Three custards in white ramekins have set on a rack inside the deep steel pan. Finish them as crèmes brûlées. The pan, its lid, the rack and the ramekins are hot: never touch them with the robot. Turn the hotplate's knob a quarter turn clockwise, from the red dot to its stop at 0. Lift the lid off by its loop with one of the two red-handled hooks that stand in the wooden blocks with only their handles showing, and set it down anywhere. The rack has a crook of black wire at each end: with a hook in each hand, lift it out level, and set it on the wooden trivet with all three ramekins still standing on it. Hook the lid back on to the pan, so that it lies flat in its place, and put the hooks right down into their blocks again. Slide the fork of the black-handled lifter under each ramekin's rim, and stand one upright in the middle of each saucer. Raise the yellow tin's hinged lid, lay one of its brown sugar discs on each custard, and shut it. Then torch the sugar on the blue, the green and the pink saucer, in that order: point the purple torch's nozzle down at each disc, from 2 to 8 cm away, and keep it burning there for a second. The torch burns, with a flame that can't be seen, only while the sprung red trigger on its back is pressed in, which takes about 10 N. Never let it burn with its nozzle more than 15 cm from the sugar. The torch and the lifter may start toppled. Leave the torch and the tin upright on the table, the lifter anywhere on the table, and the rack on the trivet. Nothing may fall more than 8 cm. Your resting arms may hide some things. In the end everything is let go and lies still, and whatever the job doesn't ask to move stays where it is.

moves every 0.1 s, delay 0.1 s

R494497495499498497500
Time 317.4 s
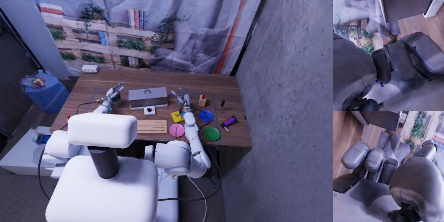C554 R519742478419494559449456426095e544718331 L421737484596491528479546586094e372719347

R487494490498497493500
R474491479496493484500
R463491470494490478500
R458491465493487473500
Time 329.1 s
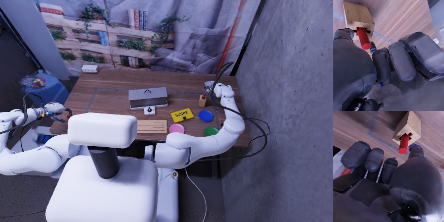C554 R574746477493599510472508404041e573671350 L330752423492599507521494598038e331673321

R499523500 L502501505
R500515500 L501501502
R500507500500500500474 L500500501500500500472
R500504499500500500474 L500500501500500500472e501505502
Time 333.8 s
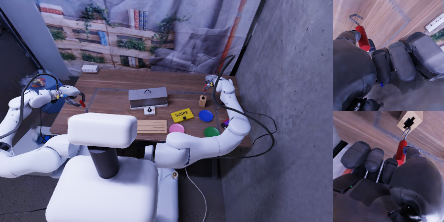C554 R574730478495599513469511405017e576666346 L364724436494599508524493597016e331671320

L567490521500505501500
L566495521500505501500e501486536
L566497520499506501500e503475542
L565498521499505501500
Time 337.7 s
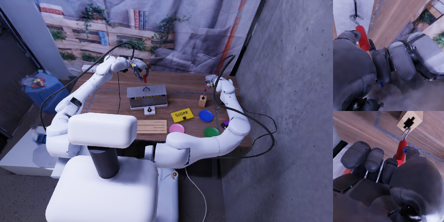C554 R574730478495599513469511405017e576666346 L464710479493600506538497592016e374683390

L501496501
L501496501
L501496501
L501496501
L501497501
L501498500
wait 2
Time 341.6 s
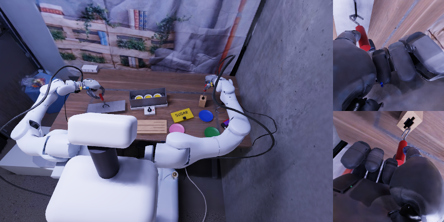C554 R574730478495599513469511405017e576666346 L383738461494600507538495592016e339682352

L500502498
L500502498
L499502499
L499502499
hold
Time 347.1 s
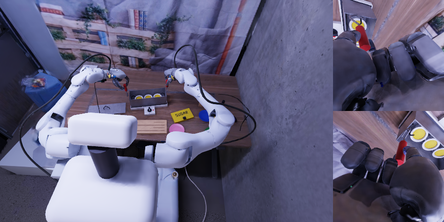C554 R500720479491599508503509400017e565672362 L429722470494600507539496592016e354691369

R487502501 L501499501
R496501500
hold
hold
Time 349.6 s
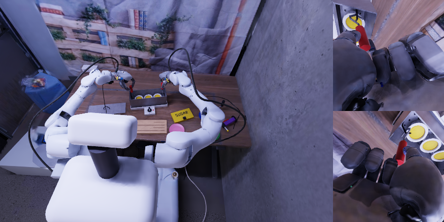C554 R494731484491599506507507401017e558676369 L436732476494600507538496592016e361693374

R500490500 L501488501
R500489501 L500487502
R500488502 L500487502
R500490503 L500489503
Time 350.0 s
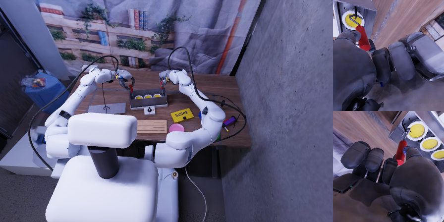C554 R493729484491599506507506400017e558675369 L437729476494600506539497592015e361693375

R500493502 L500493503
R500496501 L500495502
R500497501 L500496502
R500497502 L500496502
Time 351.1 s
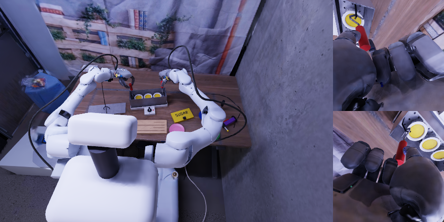C554 R494727484491599506507507400017e558674369 L437727476494600507538496592015e361692375

R500498501
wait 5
R500497501 L500497499500500501500
R500495501 L500495499
R501486501 L500486500
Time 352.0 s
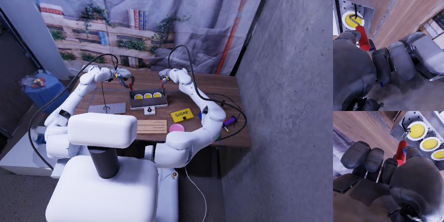C554 R493726485491599507507507401017e558674369 L437726476493600507539496592015e361692376

R501480500 L500479501
R500469501 L500469502
R500464501 L500464502
R501462499 L500462500
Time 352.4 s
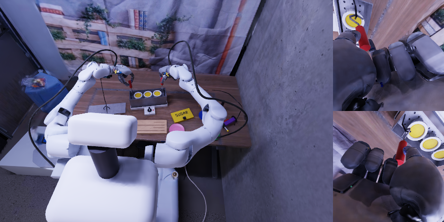C554 R494718484491599506507506400017e559671370 L437718476493600506539497592015e361689377

R501463497 L500463498
R502471487500501499500 L502471490
R503478479500502499500 L502478483
R504490467500503500500 L504490471
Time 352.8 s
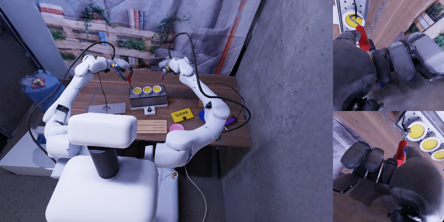C554 R494705481491599506506507400017e562666368 L437705473493600507538496592015e360686379

R504498459500504500500 L504499464
R504506453499503499500 L504506460499501500500e480504478
R502508452499503499500 L502508460e479501477
R499512454499503500500 L499513461500501501500
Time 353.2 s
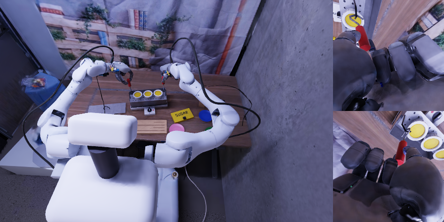C554 R496703466492599507500507400017e569666359 L439703460494600507539496592015e355688372

R498517456499503500500 L497518462
R496523457499503500500 L495524463
R494526458499503500500 L494527463499501501500
R493527458499503500500 L493529463
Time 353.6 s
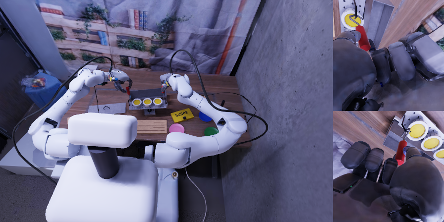C554 R496708450492599508494507400017e575667349 L439708446494599508540495591015e348690361

R493528457499503500500 L493528463
R493529456499503499500e503515481 L493528463
R493529456499503499500e502517483 L493529463498501500500e483495461
R492527460498502501500 L492527466e485494464
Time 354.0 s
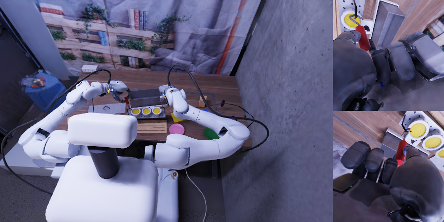C554 R494717435493599509489509401017e577670342 L437717432494599508541495591015e342691348

R493525463498502501500 L492525469
R495518474 L495518477
R496515480 L497513484
R498509489 L498507492
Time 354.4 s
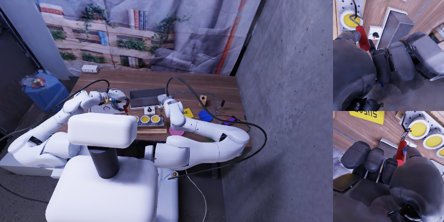C554 R492724424492599509486508401017e577674338 L435724422494600507542496591015e338690338

R499505495e499507498 L499504497
R499502498e498507499 L500502499
R499502499
R500502499
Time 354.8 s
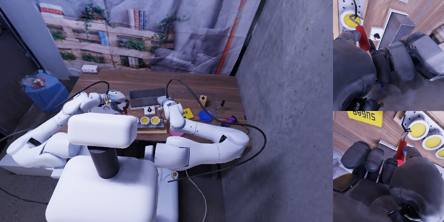C554 R492725423492599508486507401017e577675337 L434725421494600507542497591015e338690336

R500502499
R500502499
R500502499
R500502499
hold
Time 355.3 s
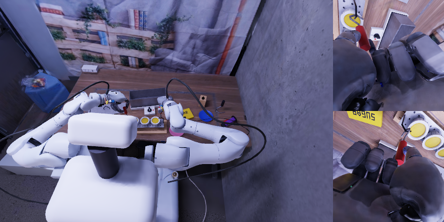C554 R492725423492599508486507401017e577675337 L434725421494600507542497591015e338690336

hold
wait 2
R500505500 L499505500
R499510500 L499510500
R499517499 L499516499
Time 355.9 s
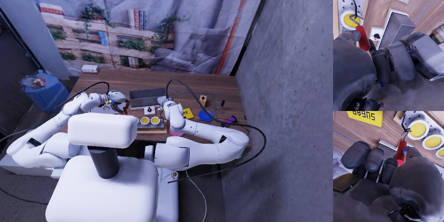C554 R492726423492599509486508401017e577676336 L434726421494600507542496591015e338690335

R500520499499499500500 L499519499500499500500
R500519499 L500517498
R501516498e497511495 L500515498
R500511499e497511496 L500511500
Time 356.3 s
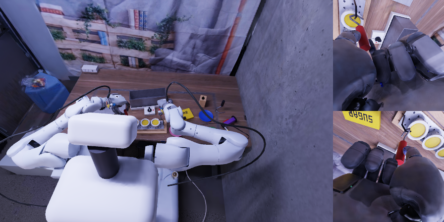C554 R492732423492599508487507401017e577678335 L434732421494600507541496591015e338691333

R500509498 L499508500
R500508499 L500507500
R500510499 L500509499
R500515497 L499514498
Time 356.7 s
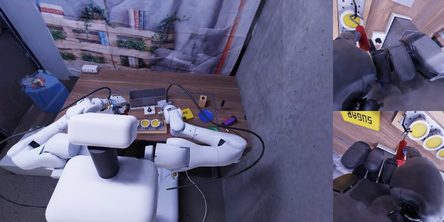C554 R492735423492599509487508401017e576681334 L434735421494600508541496591015e339692333

R501519496 L499518498
R501518495 L498517497
R501515496 L499514497
R500509494e498507494 L499508495
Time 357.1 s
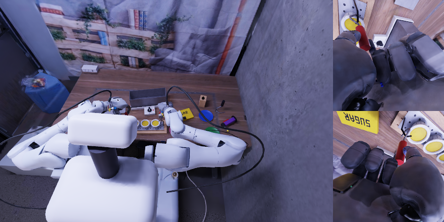C554 R492740423492599509487508401017e576682332 L434740421494600508541496591015e339692331

R499506491e499507494 L500505492
R498504485 L501502487
R497502481 L501501484
R498502482 L500501486
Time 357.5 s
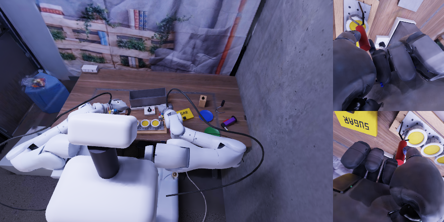C554 R492741420493599509487508401017e576684330 L434741417494600507541496591015e339692329

R498503485 L499501489
R499502492 L499501495
R499502495 L499501498
R499502497
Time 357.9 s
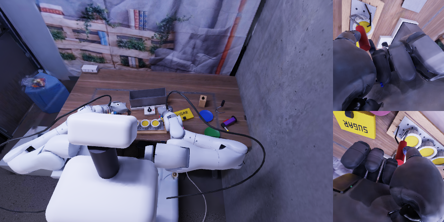C554 R492741416493599509487508401017e576683328 L435741414494600507541496591015e338692326

R499502497
R499502497
R499502497
R499502497
R499502497
R499502497
R499502498
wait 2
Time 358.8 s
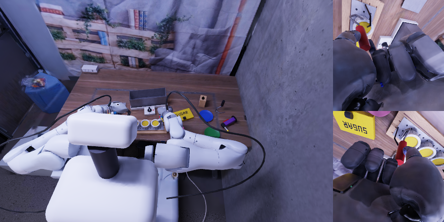C554 R492742416492599508487507401017e576683328 L435742414494600507541496591015e338691326

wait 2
R501494499 L500494500
R501487499 L500489499
R500472500 L500476499
R500461501 L500468498
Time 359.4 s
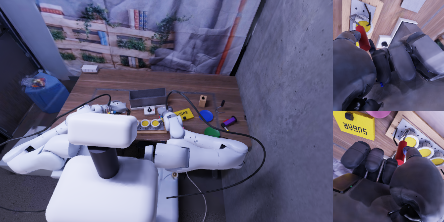C554 R492739414492600506487505401017e577682328 L434739413494600506541497591015e337691326

R499464502 L491470506
R500473503e499500502 L483476513
R500486502e498507499 L465491525
R500494501 L454502532
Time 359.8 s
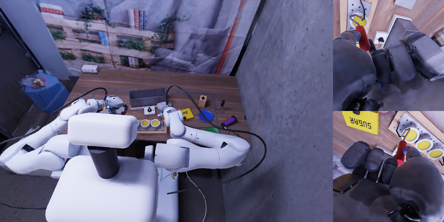C554 R492728414493599507487506401017e578679330 L430729416494600507542496591015e336688327

L445509538
L445510537500497501500
Re497508499 L445510538
Re497510498 L446508538
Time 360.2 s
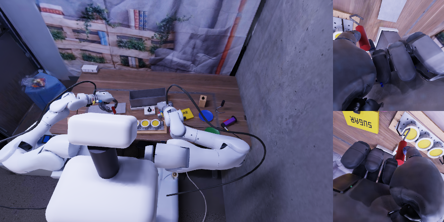C554 R492728414492599508487507401017e577680329 L411732429494600507540496591015e335685328

L447511537
L449515536
L455523532e506506524
Re497508499 L460529530e509512525
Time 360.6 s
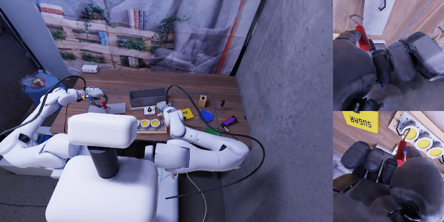C554 R491727414492599508487507401017e577682328 L390738443493600507540496592015e335682335

Re496510499 L475523522
L484515515
L494505508
L499501503
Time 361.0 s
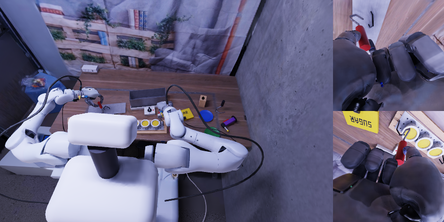C554 R492727414492599508487507401017e576684327 L380747450493600507539497592015e337685342

L503499501
L503500501
L502500500
hold
hold
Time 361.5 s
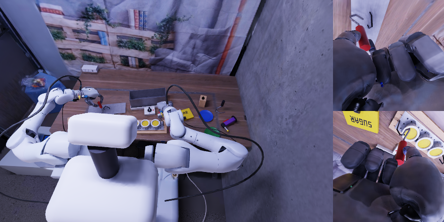C554 R492727414492599508487507401017e576684327 L380747450493600507539496592015e338685343

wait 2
L505503504500499500500
L508506508
L511508514
L510508519
L505502521
